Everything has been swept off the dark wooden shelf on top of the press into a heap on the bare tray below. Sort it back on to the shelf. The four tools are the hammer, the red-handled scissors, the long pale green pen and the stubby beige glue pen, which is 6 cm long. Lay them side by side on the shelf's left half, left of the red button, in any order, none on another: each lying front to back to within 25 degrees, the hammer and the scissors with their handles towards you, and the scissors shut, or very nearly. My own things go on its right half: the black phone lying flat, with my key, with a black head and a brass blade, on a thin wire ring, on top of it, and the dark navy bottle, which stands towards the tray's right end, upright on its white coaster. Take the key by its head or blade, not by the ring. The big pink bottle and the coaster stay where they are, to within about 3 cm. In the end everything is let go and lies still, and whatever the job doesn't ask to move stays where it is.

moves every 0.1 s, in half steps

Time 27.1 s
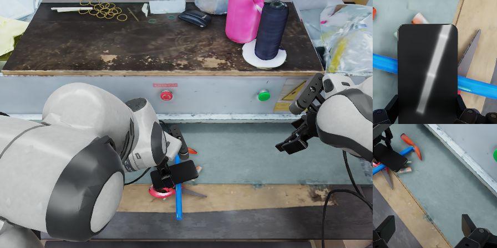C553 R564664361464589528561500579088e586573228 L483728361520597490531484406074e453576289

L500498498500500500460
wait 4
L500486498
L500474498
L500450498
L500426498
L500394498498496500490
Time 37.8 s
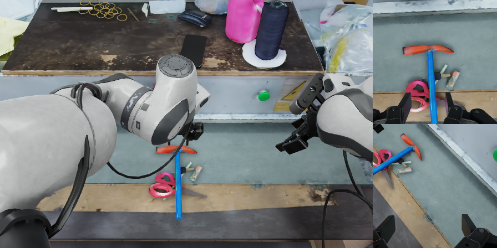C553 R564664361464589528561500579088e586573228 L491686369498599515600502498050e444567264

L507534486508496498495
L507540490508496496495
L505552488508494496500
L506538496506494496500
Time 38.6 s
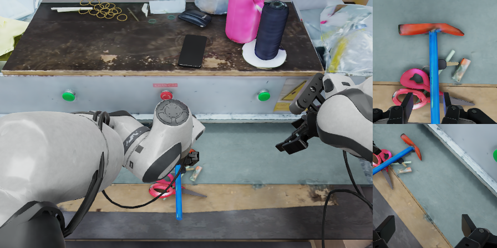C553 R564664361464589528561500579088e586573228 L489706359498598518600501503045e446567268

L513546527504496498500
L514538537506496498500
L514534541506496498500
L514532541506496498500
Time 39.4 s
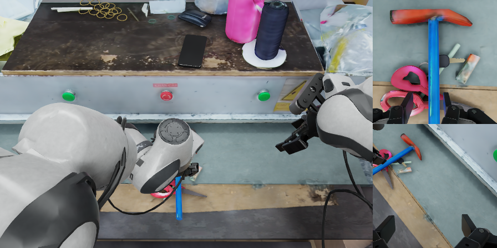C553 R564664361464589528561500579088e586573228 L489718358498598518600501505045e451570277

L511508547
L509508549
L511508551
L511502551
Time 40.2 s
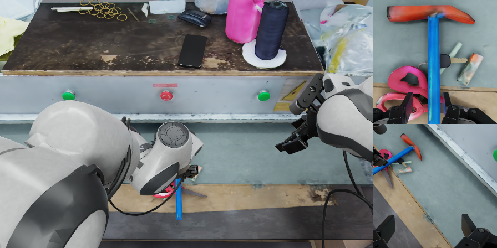C553 R564664361464589528561500579088e586573228 L489721358498598518600501505045e452572279

L511490549
L510492543
L508494532
L507498518
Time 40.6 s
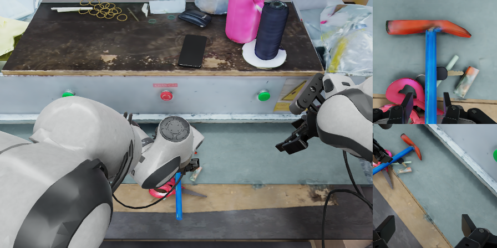C553 R564664361464589528561500579088e586573228 L490720364498598520600500505045e453572281

L504500506
hold
L500498494
L500496494
L500496494
L500496494
L500496494
L500496494
L500496494
L500496494
L500496494
L500496494
L498496496
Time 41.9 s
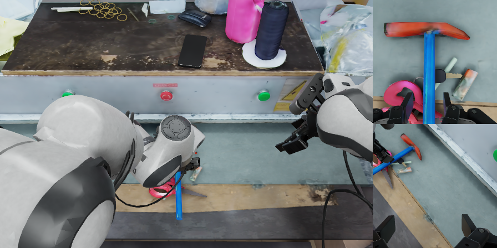C553 R564664361464589528561500579088e586573228 L490720364498598520600500505045e453573282

L498496496
hold
hold
hold
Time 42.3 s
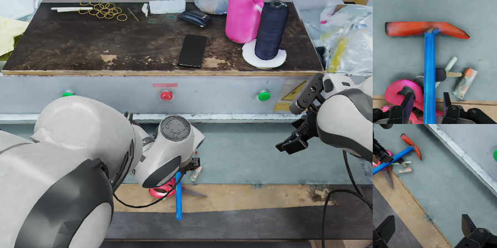C553 R564664361464589528561500579088e586573228 L490720364499598521600500505045e453572281

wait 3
L499506510
L499512518
L499520522498500500494
L499528526498500500494
L501536526498500500495
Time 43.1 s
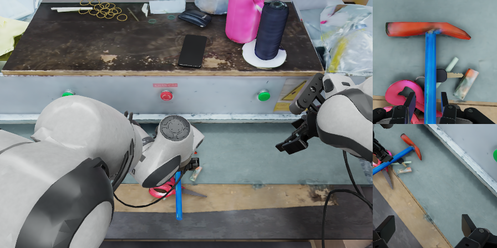C553 R564664361464589528561500579088e586573228 L490720364498598520600500506038e453573282

L503542526
L505542526
L504540528
L505532526
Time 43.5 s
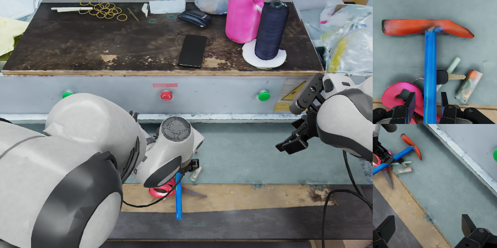C553 R564664361464589528561500579088e586573228 L490724365498598519600501506038e455574285

L503530526
L501528526
L501528524
L499528522
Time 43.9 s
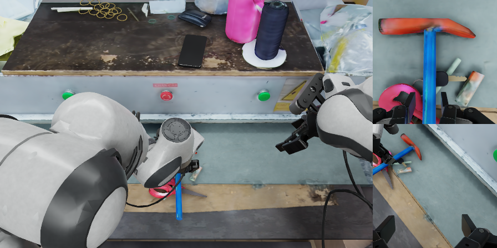C553 R564664361464589528561500579088e586573228 L490726365498598519600501506038e455575287

L501526522
L501524522
L501520522
L501518522
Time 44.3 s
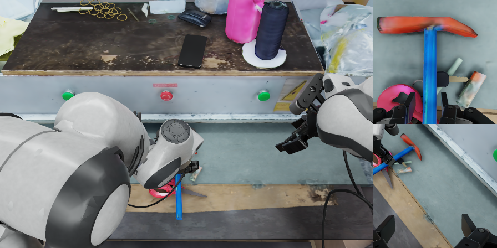C553 R564664361464589528561500579088e586573228 L490727365498598519600501506038e456576288

L501516522
L503514522
L501514518
L501512512
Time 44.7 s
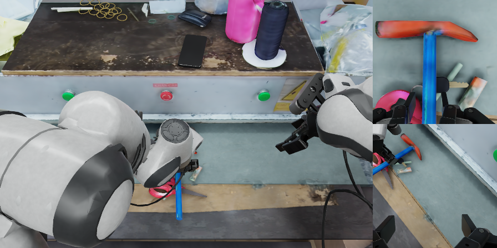C553 R564664361464589528561500579088e586573228 L490729367499598520600500506038e457577289

L502508506
hold
hold
L500496498
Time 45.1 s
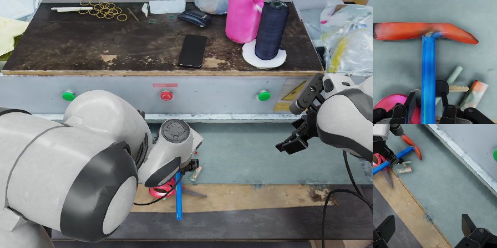C553 R564664361464589528561500579088e586573228 L490730368499598520600500506038e457578291

L500496498
L500496498
L500496498
L498496498
L498496498
L498496498
L498496498
L498496498
L498496498
L498496498
L498496498
L498496496
L498498496
L498500496
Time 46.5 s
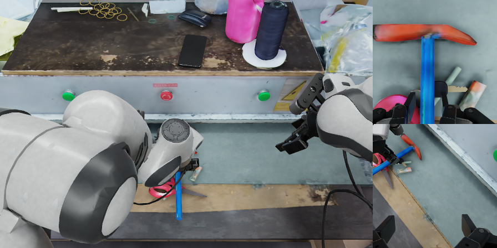C553 R564664361464589528561500579088e586573228 L490729368499598520600500506038e457578290

L498500494
L498500496
L498500496
hold
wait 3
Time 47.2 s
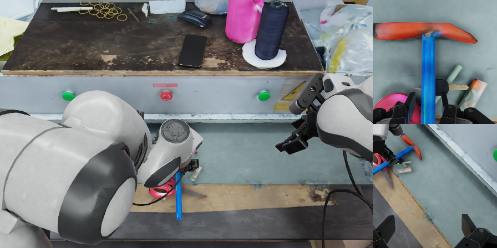C553 R564664361464589528561500579088e586573228 L490729368499598520600500505038e457578290

L500500500500500500462
L500500500500500500462
L500500500500500500465
L500500500500500500475
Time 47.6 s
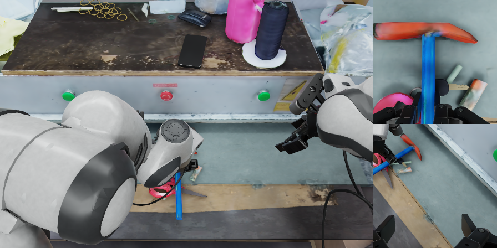C553 R564664361464589528561500579088e586573228 L490729368499598520600500505020e457578290

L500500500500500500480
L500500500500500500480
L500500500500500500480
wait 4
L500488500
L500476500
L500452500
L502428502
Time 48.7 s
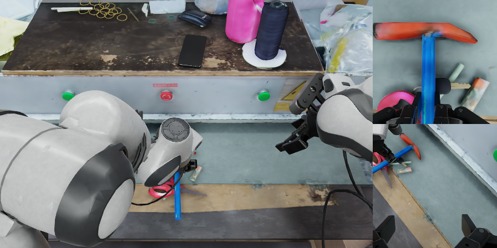C553 R564664361464589528561500579088e586573228 L489728367497598519600502505020e456576288

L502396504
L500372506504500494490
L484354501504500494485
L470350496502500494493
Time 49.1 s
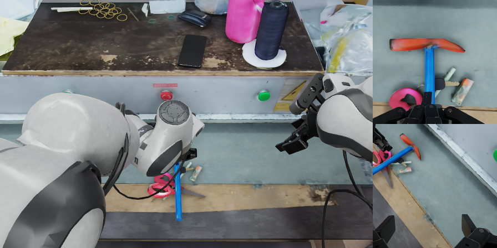C553 R564664361464589528561500579088e586573228 L489710369499598520600500505000e450571278

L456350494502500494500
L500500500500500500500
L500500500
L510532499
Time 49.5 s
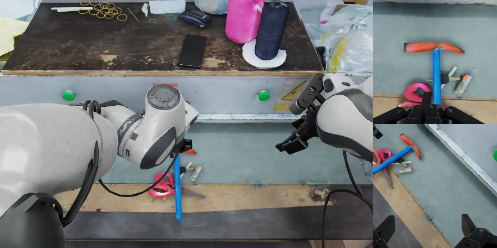C553 R564664361464589528561500579088e586573228 L486700368500598520600499504000e445567268

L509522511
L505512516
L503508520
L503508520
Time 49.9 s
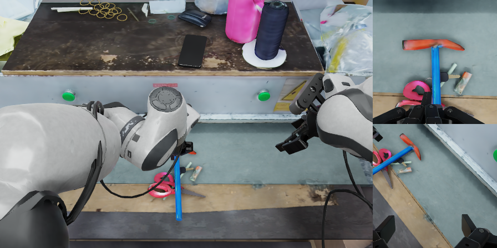C553 R564664361464589528561500579088e586573228 L486701367499598519600500504000e446568269

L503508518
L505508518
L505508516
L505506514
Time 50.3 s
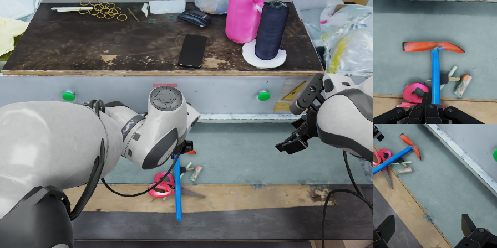C553 R564664361464589528561500579088e586573228 L487702369499598519600500505000e446568270

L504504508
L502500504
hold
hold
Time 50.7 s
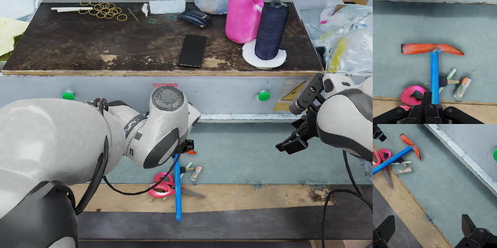C553 R564664361464589528561500579088e586573228 L487702370499598520600500505000e447568271

L498496498
L498498498
L500510496500500498514
L502522492500500498512
L503538490502498500521
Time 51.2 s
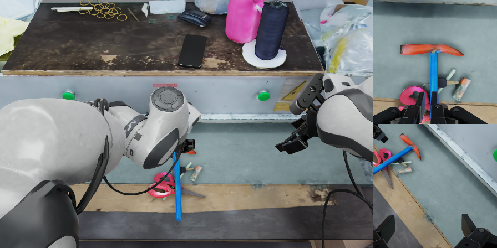C553 R564664361464589528561500579088e586573228 L488703370500598521600499505013e447569272

L505550486500498500512
L507562484500498500522
L507568484500498500514
L507570486500498500514
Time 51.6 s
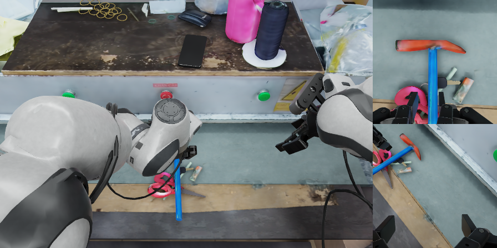C553 R564664361464589528561500579088e586573228 L488709369499598521600500506031e449570276

L507572488500498500507
L506568494
L504562496
L500544500502498500500
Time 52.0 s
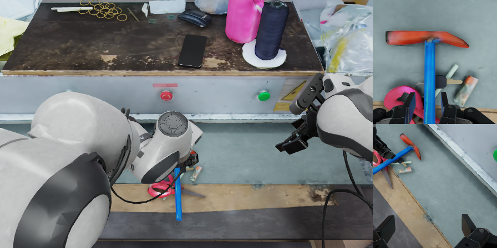C553 R564664361464589528561500579088e586573228 L489720367499598521600499507038e452573283

L500538504
L500532506
L502524506
L502524508
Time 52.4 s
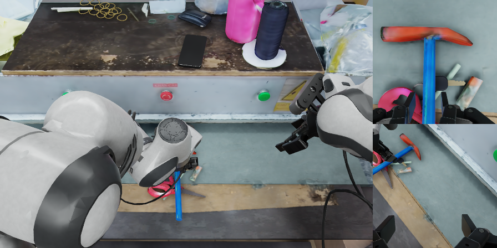C553 R564664361464589528561500579088e586573228 L489724367499598522600499507038e454575287

L499522510
L499520510
L499520510
L500520508
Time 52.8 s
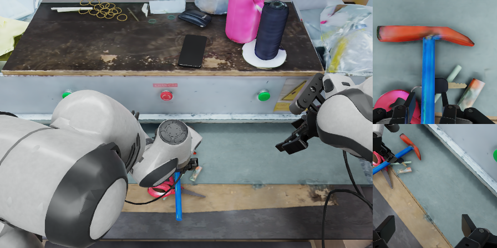C553 R564664361464589528561500579088e586573228 L490727368500598522600499507038e455576289

L498520506
L498518506
L498514506
L498512506
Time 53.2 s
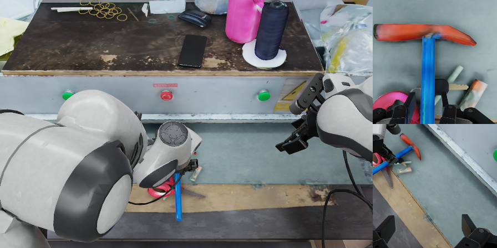C553 R564664361464589528561500579088e586573228 L490729368500598522600499507038e456577290

L498508506
L498506504
L498504504
L498502504
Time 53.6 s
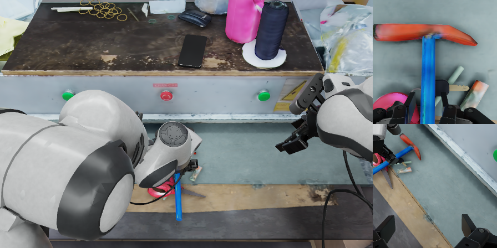C553 R564664361464589528561500579088e586573228 L489729368499598522600499507038e456578291

L498502504
hold
hold
hold
